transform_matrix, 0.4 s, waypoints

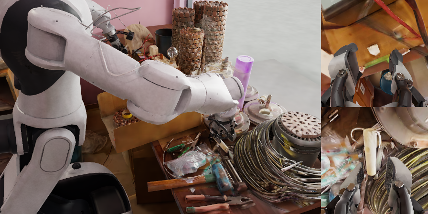R 494 -321 64, 24 17 -95, 97 -4 24, 33. L 400 599 39, 37 -19 -91, -45 -90 0, 45. Camera -19 -911 720, 33 75 -57, 91 -41 -1
right matrix: -0.004 0.970 0.242 0.494 0.984 -0.039 0.174 -0.321 0.178 0.239 -0.955 0.064; gripper: 0.033
left matrix: 0.815 -0.446 0.369 0.400 -0.405 -0.895 -0.186 0.599 0.413 0.002 -0.911 0.039; gripper: 0.045

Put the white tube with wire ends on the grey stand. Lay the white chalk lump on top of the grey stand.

right matrix: -0.006 0.971 0.237 0.493 0.984 -0.036 0.172 -0.320 0.176 0.234 -0.956 0.040; gripper: 0.028
left matrix: 0.817 -0.445 0.367 0.401 -0.405 -0.895 -0.185 0.599 0.411 0.003 -0.912 0.016; gripper: 0.040
